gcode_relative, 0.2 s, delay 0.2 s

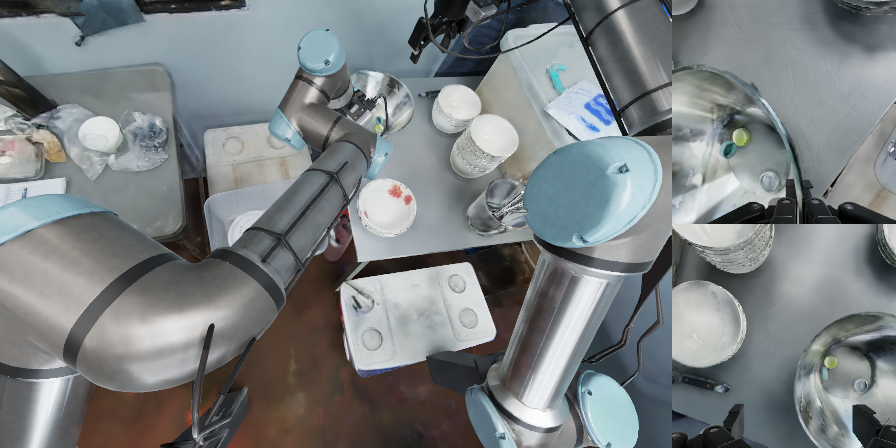R 799 -341 236, 0 0 -100, -31 95 0, 88. L 728 -144 102, 22 -37 -91, -45 78 -42, 6. Camera 243 81 733, 31 -19 -93, -22 -97 12

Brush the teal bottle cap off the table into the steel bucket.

T2 G91 G1 X-0.2 Y1.3 Z2.0 A0.0 B0.0 C0.0 S45.4
